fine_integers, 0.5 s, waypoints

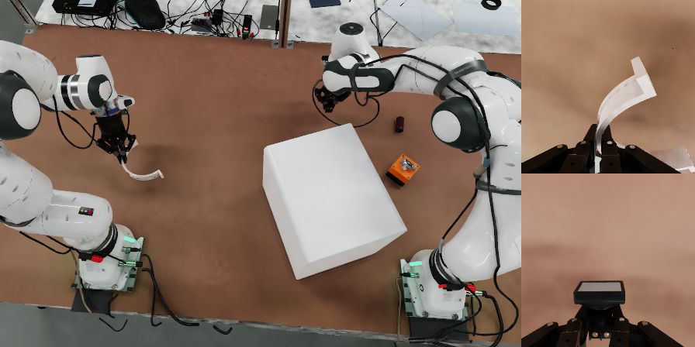R 590 -186 78, -1 0 -100, 11 -99 0, 27. L 284 534 97, -48 -10 -87, 23 -97 -2, 9. Camera -229 21 1134, 43 3 -90, 8 -100 1
59033,-18599,7814,-31325,-1684,146,2738,28427,53442,9661,29799,3628,-7870,885

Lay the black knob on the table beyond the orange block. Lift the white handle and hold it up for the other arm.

55305,-39154,8340,-31377,386,69,23,36212,38906,11568,28973,5215,-7770,34
